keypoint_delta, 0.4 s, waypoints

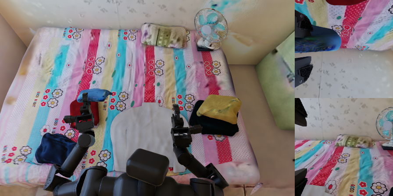R 189 1004 484, -7 34 94, 3 94 -34, 82. L -399 1051 589, -18 25 95, -3 -97 25, 36. Camera 1325, 2 87 49, 100 -2 0

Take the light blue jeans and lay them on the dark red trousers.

R500500500500495501500504498 L383532491481526488479456508
